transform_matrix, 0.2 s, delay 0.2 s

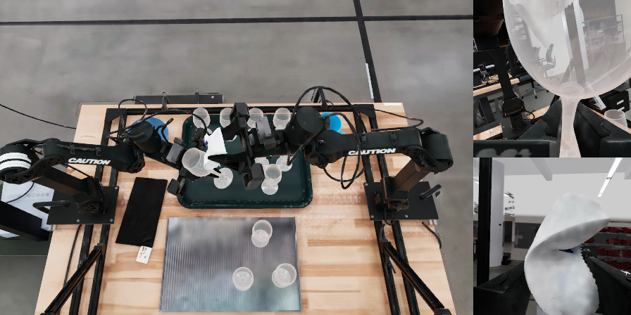R -10 60 465, -19 95 26, 98 19 5, 39. L -3 63 310, -44 -89 9, -88 42 -21, 8. Camera -302 4 1047, 42 1 -91, -1 -100 -1
right matrix: 0.006 0.981 -0.193 -0.010 -0.267 0.188 0.945 0.060 0.964 0.046 0.263 0.465; gripper: 0.039
left matrix: -0.154 -0.884 -0.441 -0.003 0.172 0.416 -0.893 0.063 0.973 -0.213 0.088 0.310; gripper: 0.008

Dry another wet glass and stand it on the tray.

right matrix: 0.006 0.981 -0.193 -0.010 -0.266 0.188 0.945 0.060 0.964 0.046 0.263 0.465; gripper: 0.035
left matrix: -0.167 -0.866 -0.472 -0.004 0.183 0.444 -0.877 0.062 0.969 -0.233 0.085 0.311; gripper: 0.000
